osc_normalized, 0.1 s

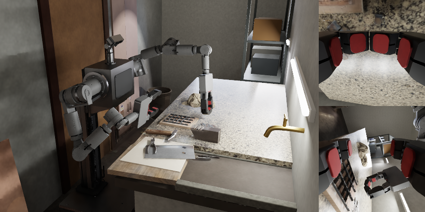R 280 91 146, 9 100 -1, 17 0 99, 106. L 599 225 29, 13 -16 -98, 14 98 -15, 0. Camera 936 -1679 798, -32 88 -34, 94 34 0

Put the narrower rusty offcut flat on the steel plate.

[-0.023, 0.033, -0.008, 0.003, -0.021, 0.000, -1.00, 0.000, 0.000, 0.000, 0.000, 0.000, 0.000, 1.00]
